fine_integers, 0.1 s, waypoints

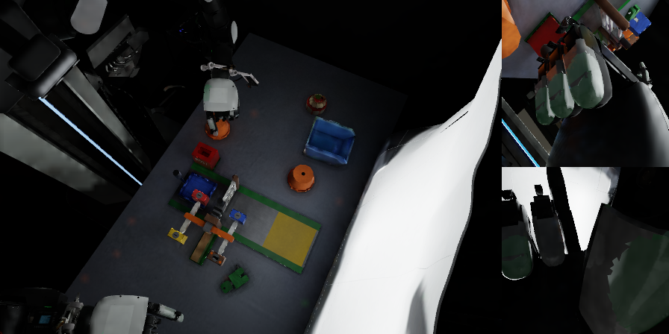R 425 -265 174, 10 42 -90, -91 -34 -25, 95, tips 29 132 73, 30 10 82, 22 75 8, 38 73 -4, 53 71 -16. L 249 256 78, -37 -21 -91, 52 -85 -1, 90, tips 21 -130 80, 22 -14 85, 19 -74 16, 36 -73 4, 52 -73 -8. Camera 571 -108 850, -18 32 -93, 87 49 0
42450,-26476,17388,-22656,14987,2124,9500,2915,13181,7337,2995,1035,8225,2179,7499,830,3814,7273,-432,5326,7067,-1618,24904,25567,7833,28578,8043,-6399,9044,2081,-13001,8043,2172,-1434,8496,1902,-7372,1596,3551,-7333,424,5164,-7311,-761

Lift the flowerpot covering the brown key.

42450,-26474,17387,-22656,14986,2124,9500,2915,13181,7337,2995,1035,8225,2179,7499,830,3814,7273,-432,5326,7067,-1618,24740,25483,7669,28517,8016,-6449,8768,2056,-13087,8034,2156,-1369,8493,1902,-7372,1596,3551,-7333,424,5164,-7311,-761
